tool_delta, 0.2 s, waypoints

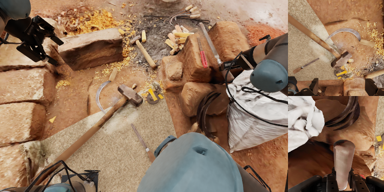R 406 476 402, -9 91 41, -98 0 -21, 25. L -282 395 366, 47 88 1, -3 0 100, 87. Camera 844, 6 89 46, 100 -7 0

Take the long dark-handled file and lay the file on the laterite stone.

R493500484500500500476 L500500500
